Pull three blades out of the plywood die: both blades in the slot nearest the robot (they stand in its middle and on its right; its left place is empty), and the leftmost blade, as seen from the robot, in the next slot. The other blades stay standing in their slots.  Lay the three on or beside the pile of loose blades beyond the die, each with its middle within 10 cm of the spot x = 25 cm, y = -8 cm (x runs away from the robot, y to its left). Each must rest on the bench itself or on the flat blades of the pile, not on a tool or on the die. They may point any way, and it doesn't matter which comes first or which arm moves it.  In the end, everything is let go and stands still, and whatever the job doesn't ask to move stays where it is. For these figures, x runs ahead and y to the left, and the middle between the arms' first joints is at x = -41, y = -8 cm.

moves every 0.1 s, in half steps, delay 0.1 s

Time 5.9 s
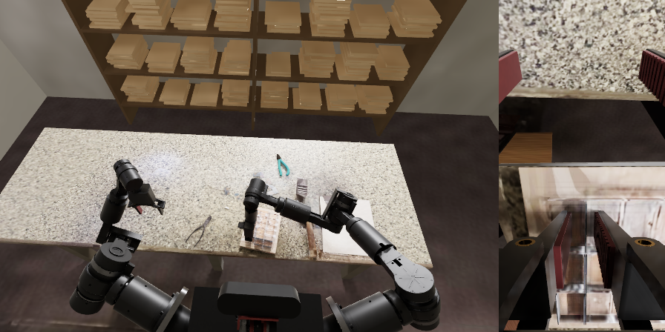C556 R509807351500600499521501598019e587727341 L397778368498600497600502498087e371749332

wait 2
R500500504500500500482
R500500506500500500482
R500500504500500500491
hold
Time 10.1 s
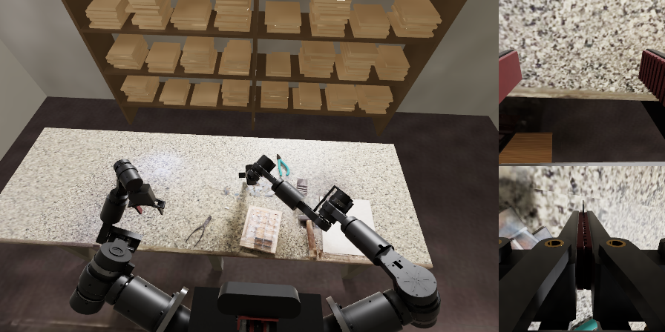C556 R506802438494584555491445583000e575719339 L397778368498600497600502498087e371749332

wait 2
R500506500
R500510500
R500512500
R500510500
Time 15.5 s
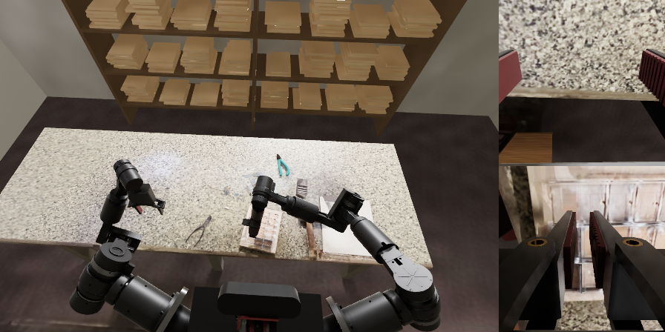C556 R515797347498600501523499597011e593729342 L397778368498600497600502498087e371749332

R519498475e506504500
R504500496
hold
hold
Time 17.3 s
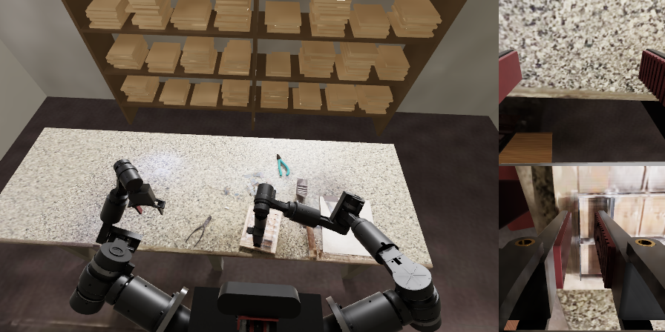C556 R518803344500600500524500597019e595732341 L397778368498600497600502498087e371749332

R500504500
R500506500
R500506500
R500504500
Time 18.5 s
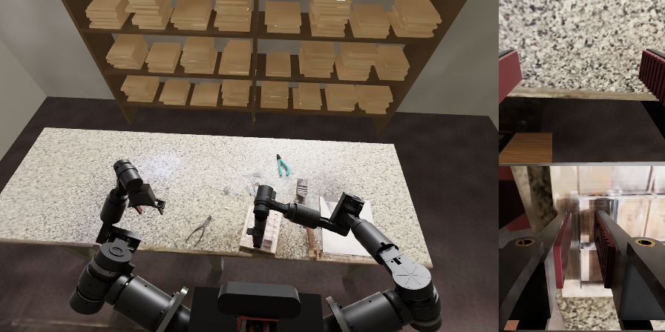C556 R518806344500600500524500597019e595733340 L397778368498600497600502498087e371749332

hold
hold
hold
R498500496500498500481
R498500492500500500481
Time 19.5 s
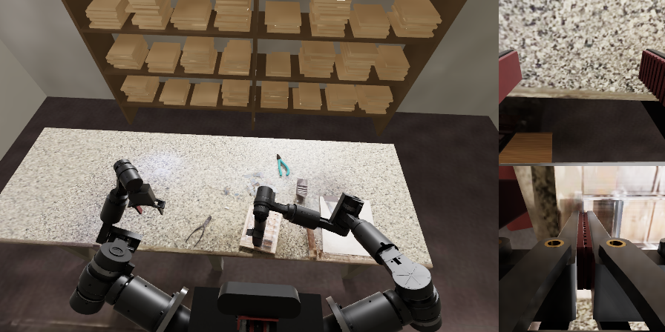C556 R518805343501600500523500597000e595733340 L397778368498600497600502498087e371749332

R498472502
R498482502
R500484506
R503480512
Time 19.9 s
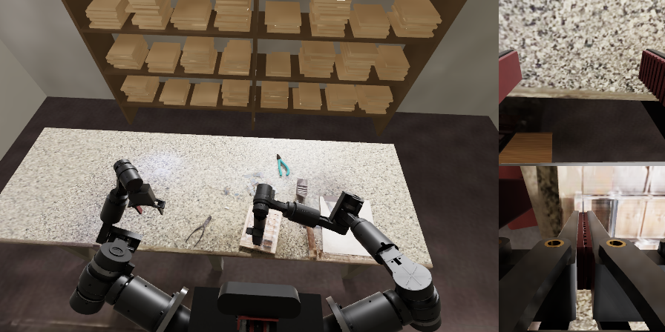C556 R518801343501600500523500597000e594731341 L397778368498600497600502498087e371749332

R503478518
R505478520
R505478520
R505480520
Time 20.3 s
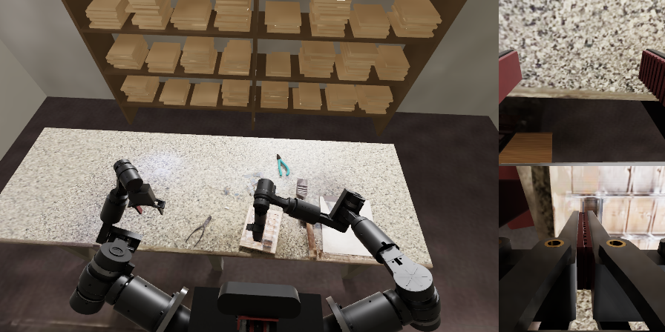C556 R518797346500600500523500597000e594729343 L397778368498600497600502498087e371749332

R505480520
R505478522
R505478520
R505480520
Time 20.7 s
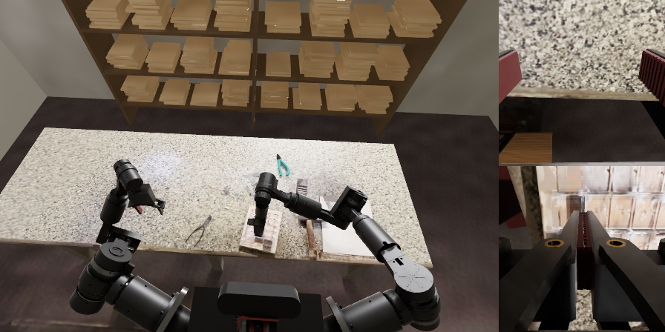C556 R519792351500600500523500597000e594726344 L397778368498600497600502498087e371749332

R503488512
R500496504
hold
hold
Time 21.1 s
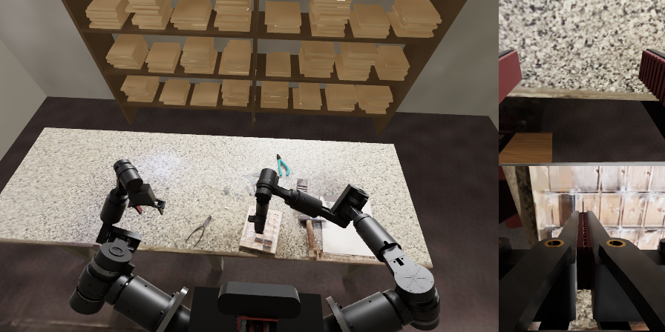C556 R520791352500600500523500597000e594725345 L397778368498600497600502498087e371749332

hold
R495500510500500502500e502500500
R474504541504500508500e498498500
R452508583511500513500e490496501
R441510621517500515500e482492499
R439510658523500515500e476488499
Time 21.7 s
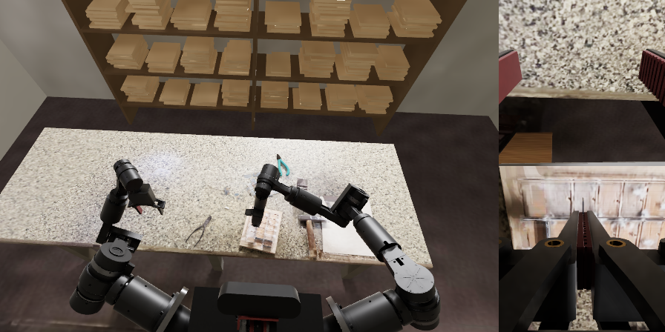C556 R512793368493599507521495598000e593724345 L397778368498600497600502498087e371749332

R450510683529498512500e474486497
R469512696532494508500e474486497
R491514701536492502500e472486498
R517518693536490494500e472484496
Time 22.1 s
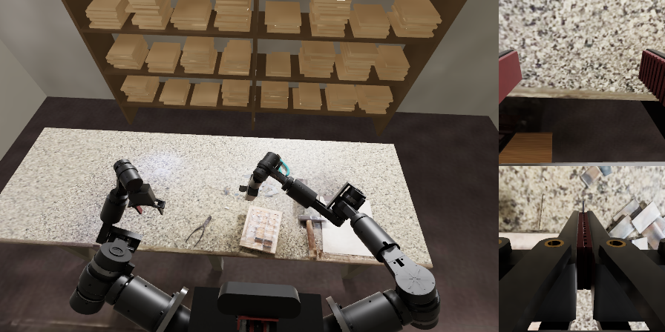C556 R504795409485594530516473595000e588721345 L397778368498600497600502498087e371749332

R534518676535486488500e472484496
R546520648531484482500e476486495
R549522620525484481500e478486495
R543518588519486483500e482488497
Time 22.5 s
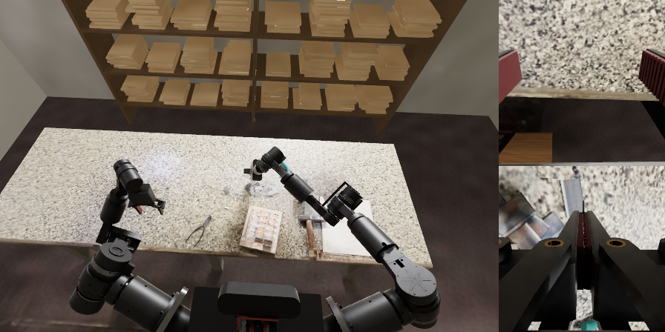C556 R513799442491587549499451587000e583718344 L397778368498600497600502498087e371749332

R533514560515488485500e488492499
R520510533510494491500e494496498
R507504512e496498498
hold
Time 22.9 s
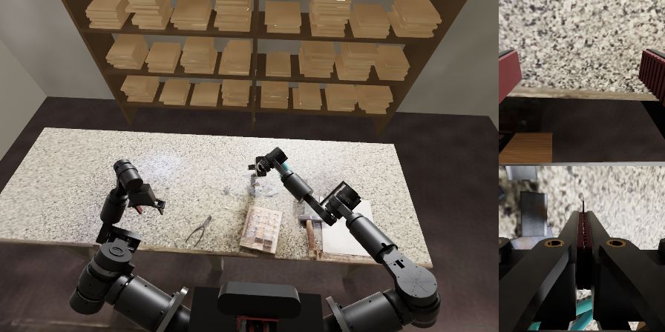C556 R517801450494583555491445583000e581717344 L397778368498600497600502498087e371749332

hold
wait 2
R500504500
R500510500
R498512500
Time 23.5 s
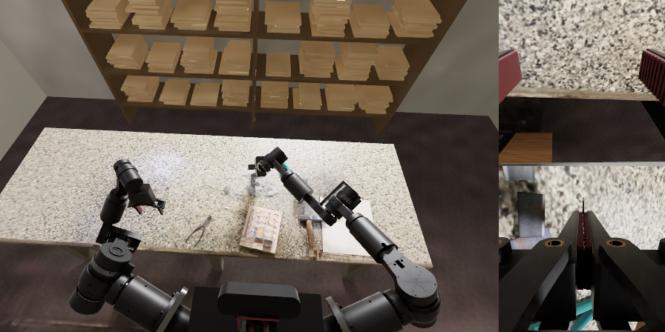C556 R517802450493583555491444583000e580717343 L397778368498600497600502498087e371749332

R500510500
R500510500
R500508500
R500508498
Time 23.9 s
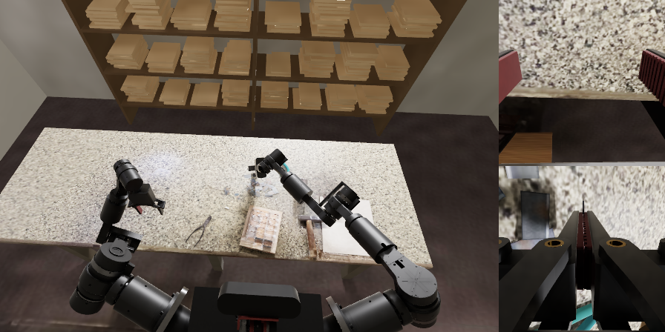C556 R518804450494583555491444583000e580717343 L397778368498600497600502498087e371749332

R498506498
R500506500
R500504500
R500504500
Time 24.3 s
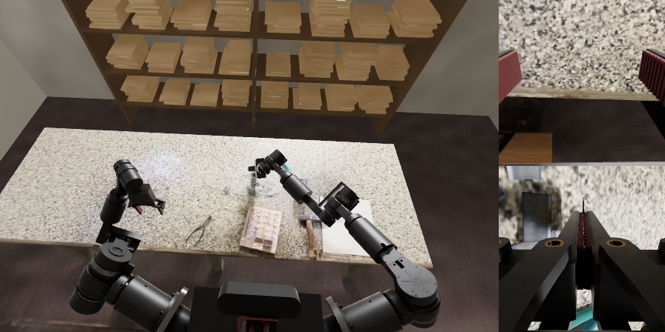C556 R517805450494583555491444583000e579717343 L397778368498600497600502498087e371749332

R498504500
R500506500
R500506500
R498504500
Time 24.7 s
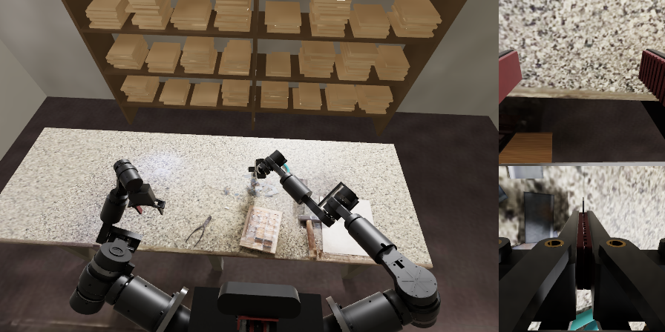C556 R518807450494583555491444583000e579717343 L397778368498600497600502498087e371749332

R498504498
R500504498
R500506500
R500506500
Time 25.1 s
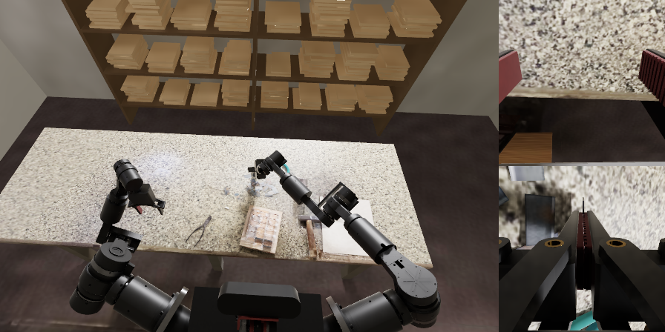C556 R517807450494583556491444582000e578717342 L397778368498600497600502498087e371749332

R500504500
hold
hold
hold
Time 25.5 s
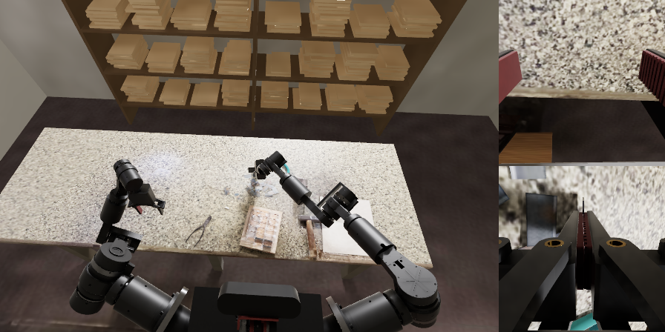C556 R517808450494583555491444583000e578717342 L397778368498600497600502498087e371749332

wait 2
R500500500500500500514
R500500500500500500511
R500494496500500500509
R500488494
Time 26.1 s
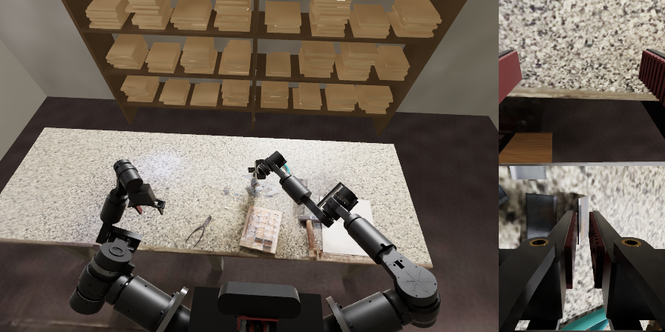C556 R516807450493583555491444582011e579717342 L397778368498600497600502498087e371749332

R502482492
R503478490
R503476488
R503474488
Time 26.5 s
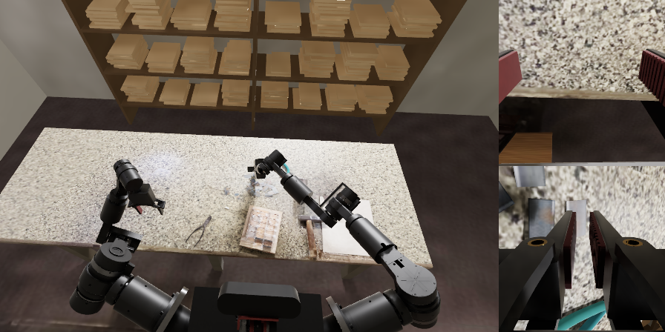C556 R516802448493583556491444582011e582719343 L397778368498600497600502498087e371749332

R502480492
R502492498
hold
hold
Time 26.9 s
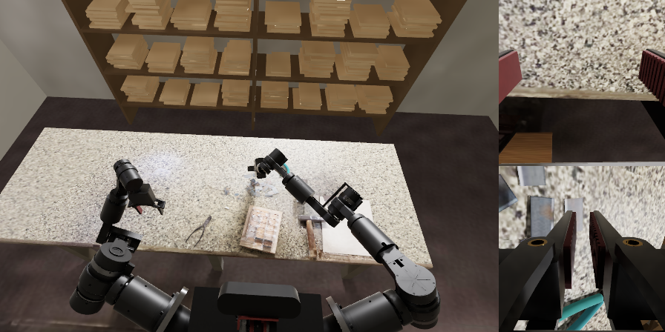C556 R516799447493583556491444582011e584720344 L397778368498600497600502498087e371749332

hold
R498500494498500502500e502500500
R487498475494504506500e506504502
R477496447489510513500e510508501
R465494418483514517500e516512501
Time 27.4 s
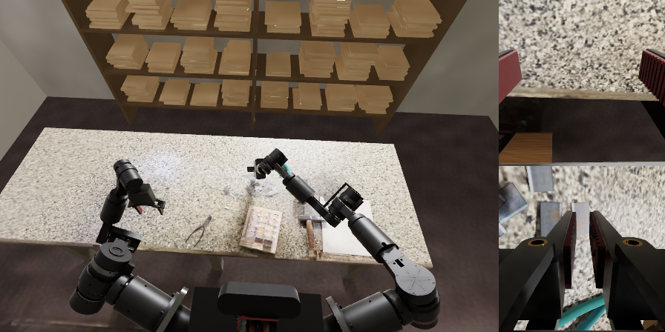C556 R514799441491585552497447585011e586721344 L397778368498600497600502498087e371749332

R462494392477516517500e520514501
R462494364473516518500e524518499
R469496335469514514500e530522498
R484498315466512510500e532522498
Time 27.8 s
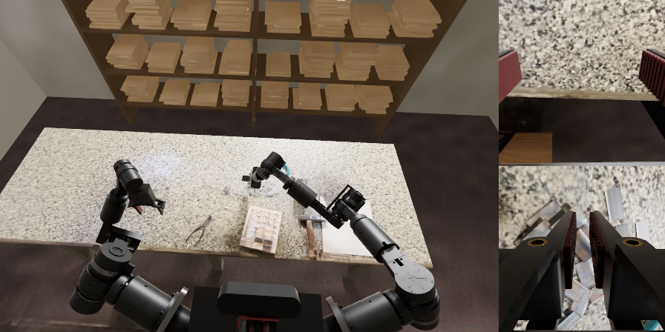C556 R506798413485592536515467593011e591725344 L397778368498600497600502498087e371749332

R503498302466510504500e534522498
R527500296468508496500e534522498
R549498301469506492500e532520496
R566496316473502487500e532520496
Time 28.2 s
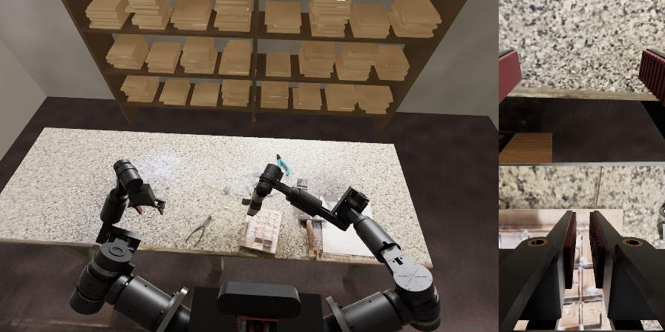C556 R511797370488598513524490597011e597729343 L397778368498600497600502498087e371749332

R575496340479500485500e528516496
R571494372485500487500e522512497
R559496409489498489500e516510497
R537496450494498492500e508504498
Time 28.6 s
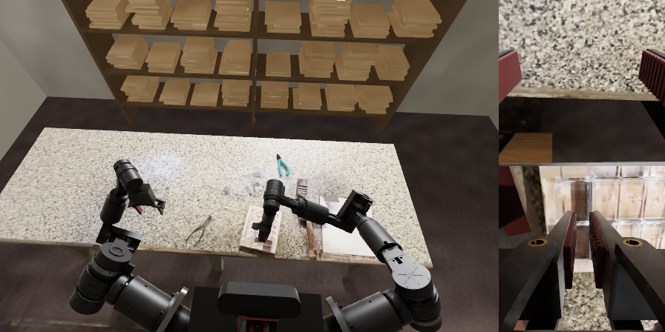C556 R525796343498600501524500597011e602732343 L397778368498600497600502498087e371749332

R515498481e502502500
R504500496
hold
hold
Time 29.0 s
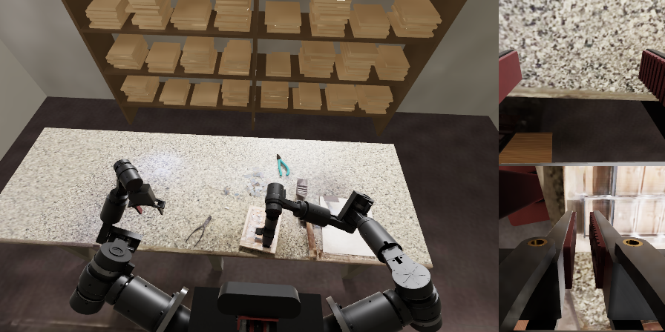C556 R527796340499600500524501597011e603733343 L397778368498600497600502498087e371749332

hold
R500508500500500500509
R500514502500500500509
R502516500500500500507
R502514500
R500512500
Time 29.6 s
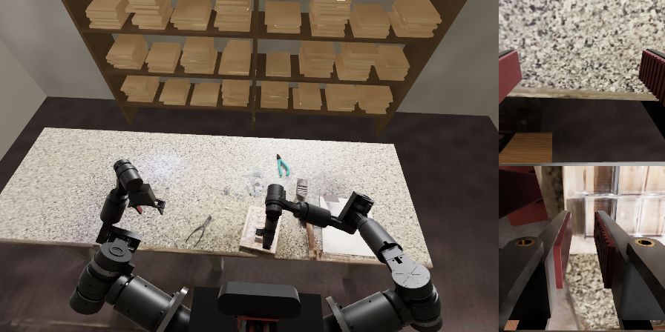C556 R528799340500600499524501597019e603734342 L397778368498600497600502498087e371749332

R500512500
R500512500
R500512500
R500510500
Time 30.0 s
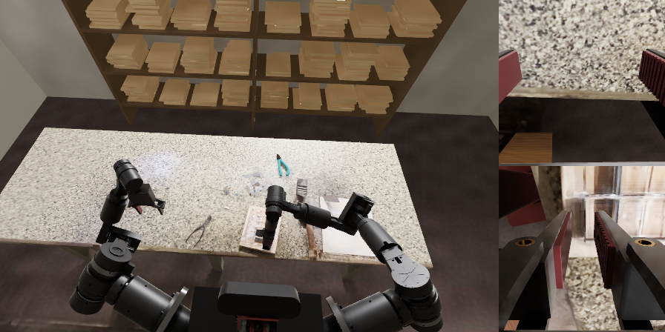C556 R528801340500600499524501597019e604735342 L397778368498600497600502498087e371749332

R500508500
R500508500
R500504500
R500504500
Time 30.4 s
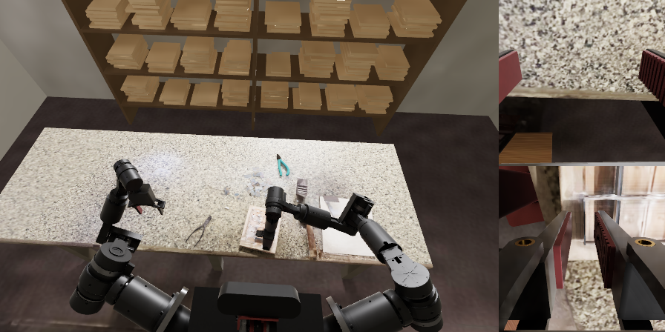C556 R528803340500600499524501597019e604735341 L397778368498600497600502498087e371749332

R500506500
R500506500
R500506500
R500504500
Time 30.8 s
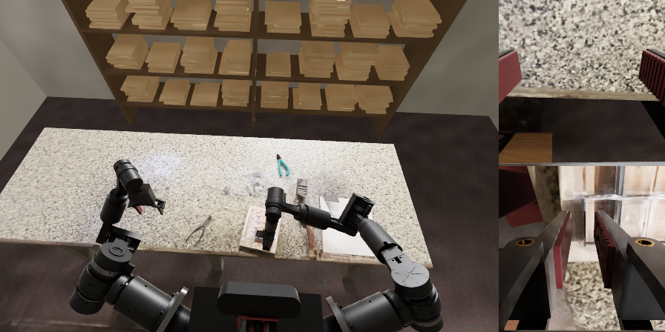C556 R528804340500600499524501597019e604736341 L397778368498600497600502498087e371749332

R500504500
R500506500
R500506500
R500504500
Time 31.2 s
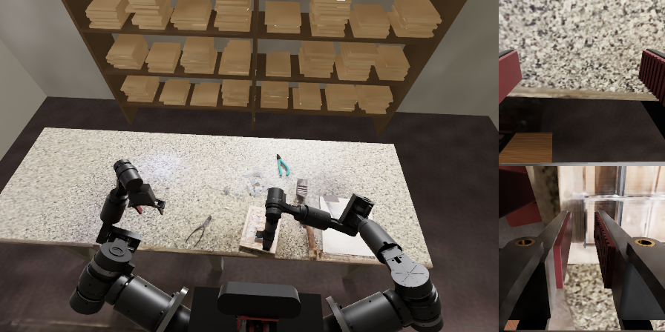C556 R528805340500600499524501597019e605736341 L397778368498600497600502498087e371749332

R498504500
R500506500
R500506500
hold
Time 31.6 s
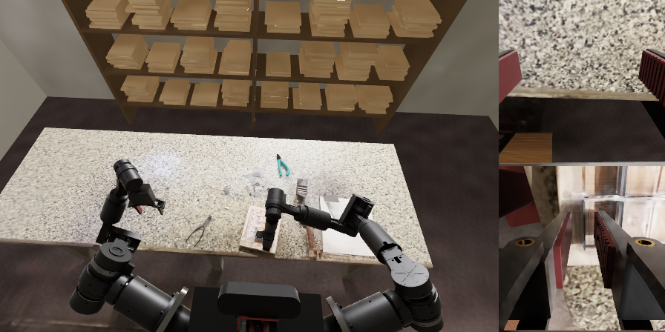C556 R528806340500600500524501597019e605736341 L397778368498600497600502498087e371749332

hold
hold
hold
R500500502500500500481
R500500502500500500482
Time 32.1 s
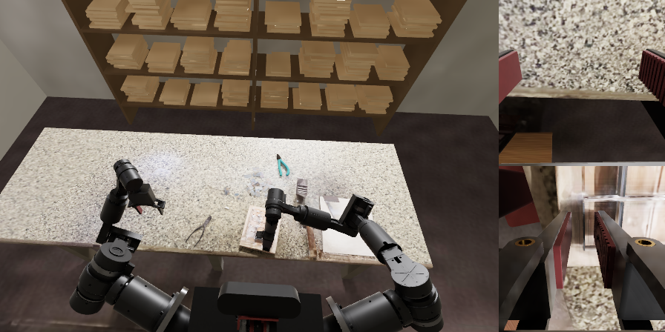C556 R528806340500600500524501597009e605736341 L397778368498600497600502498087e371749332

R500500500500500500491
hold
R498490502
R498484504
R498478502
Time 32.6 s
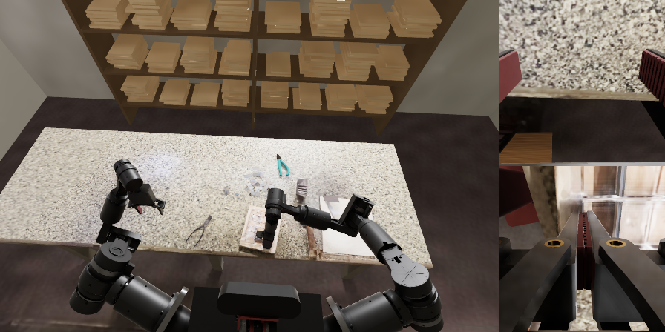C556 R528805340500600499524501597000e605736341 L397778368498600497600502498087e371749332

R498472502
R498482502
R500484506
R503480510
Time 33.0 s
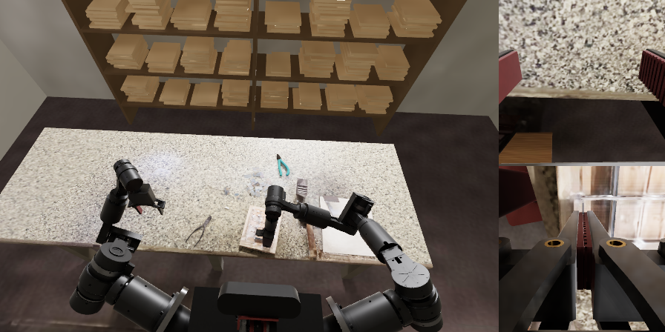C556 R528801341500600499524501597000e604734342 L397778368498600497600502498087e371749332

R503476516
R503478520
R503478522
R505480520
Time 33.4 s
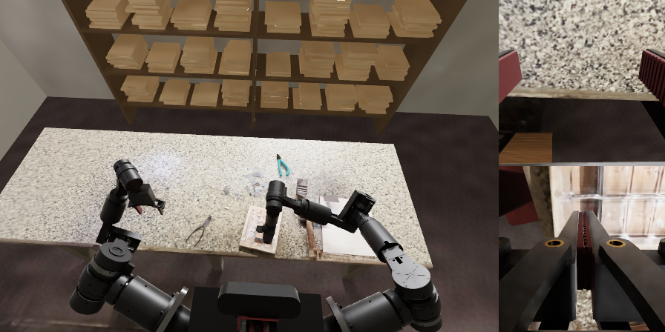C556 R528797344500600499524501597000e604731344 L397778368498600497600502498087e371749332

R505478520
R505480520
R505478522
R505478522
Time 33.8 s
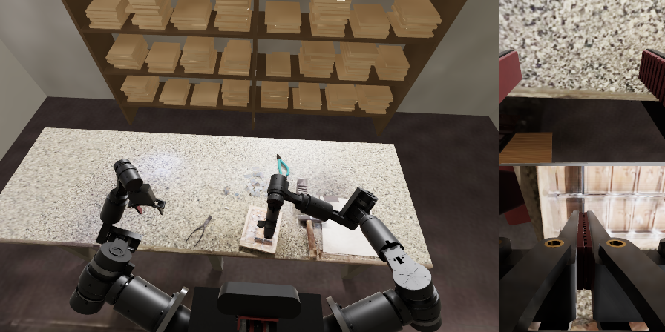C556 R529792348500600499524501597000e604729345 L397778368498600497600502498087e371749332

R503488512
R500496504
hold
hold
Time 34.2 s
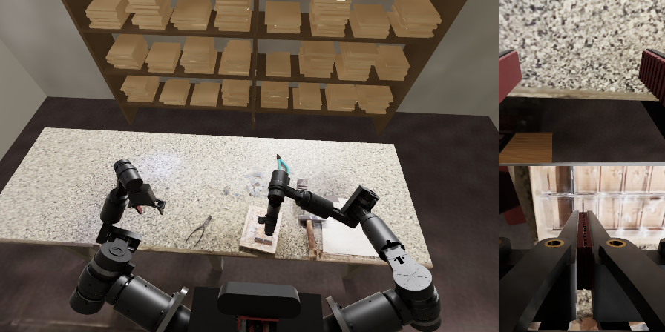C556 R530791350500600499524501597000e604727346 L397778368498600497600502498087e371749332

hold
R496502508e498498500
R486506531502496504500e498496502
R471512564506494508500e498492504
R463516598511494509500e494488506
R463518626515492509500e494484506
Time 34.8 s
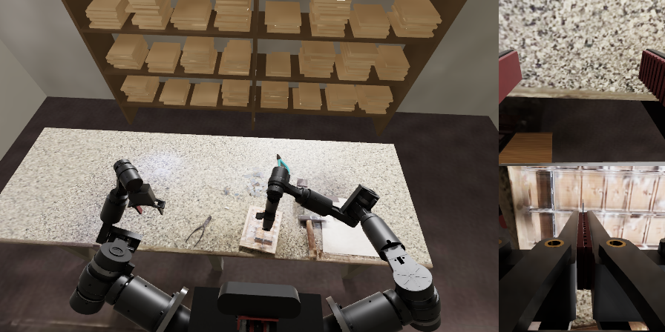C556 R525793362495600503519498598000e604726347 L397778368498600497600502498087e371749332

R470520652521492509500e492482508
R485520671524490505500e494480508
R502518682526488503500e492478508
R520514683528486498500e494480508
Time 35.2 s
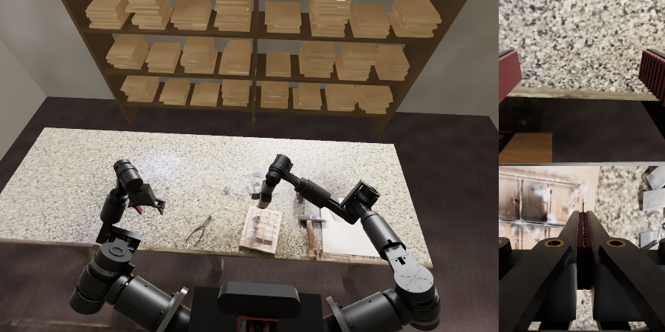C556 R520797397489598519509482598000e602722348 L397778368498600497600502498087e371749332

R538512676528486494500e494480508
R549510662526486491500e494480508
R556506639523488489500e494482506
R554504613519490489500e496486504
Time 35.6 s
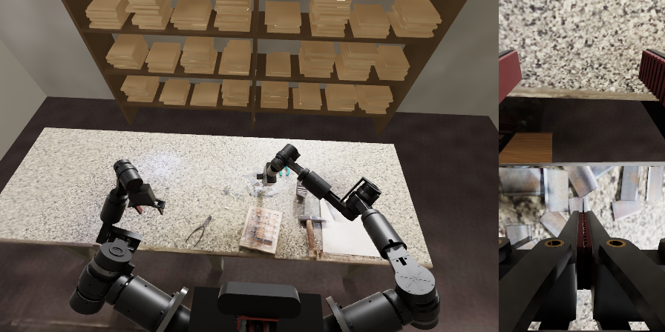C556 R530800431492593537495463593000e602719350 L397778368498600497600502498087e371749332

R543502582514492491500e496488504
R529500547508496494500e496492502
R511498519e498496500
R502500504
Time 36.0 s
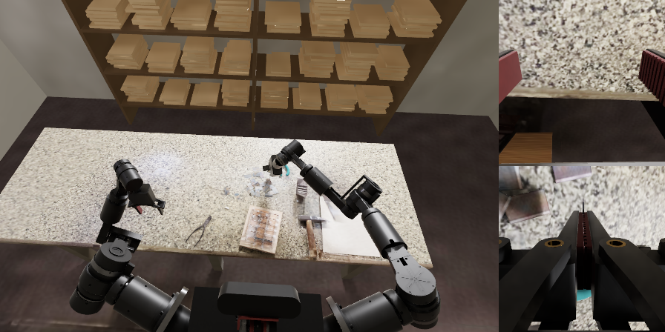C556 R536800442495590543489457590000e601717350 L397778368498600497600502498087e371749332

hold
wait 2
R500506500
R500512500
R500514500
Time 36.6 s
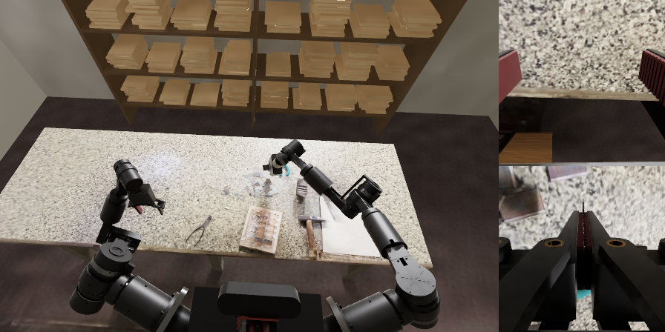C556 R536800443495590543489457589000e601717350 L397778368498600497600502498087e371749332

R500512500
R500510500
R500510500
R500508500
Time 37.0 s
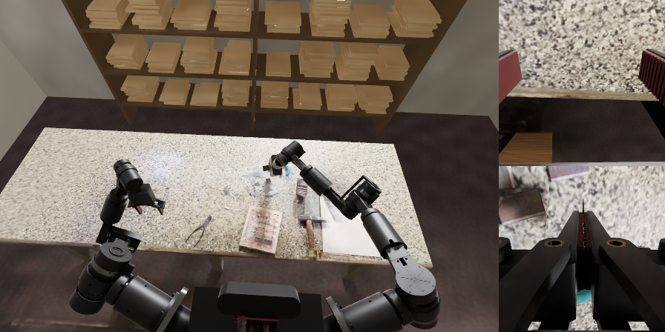C556 R536802443495590543490457589000e601717350 L397778368498600497600502498087e371749332

R500508500
R500508500
R500508498
R500506500
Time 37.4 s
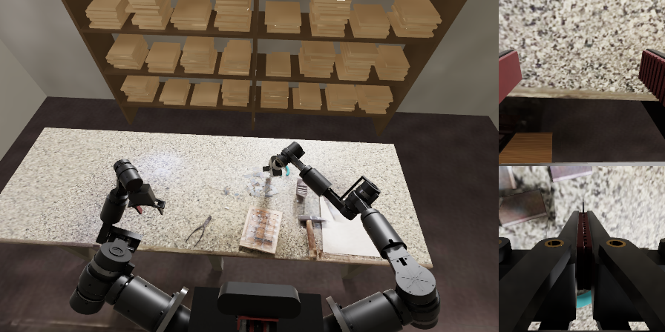C556 R536804443495590543490457590000e600718350 L397778368498600497600502498087e371749332

R500504500
R500504500
R500506500
R500506500
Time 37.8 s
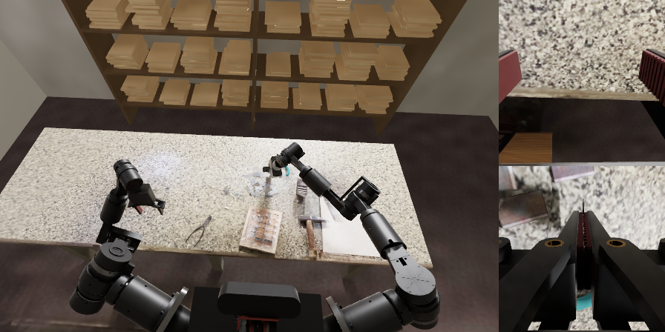C556 R536805443495590543490457589000e600718350 L397778368498600497600502498087e371749332

R500506500
R500504500
R500504500
R500506500
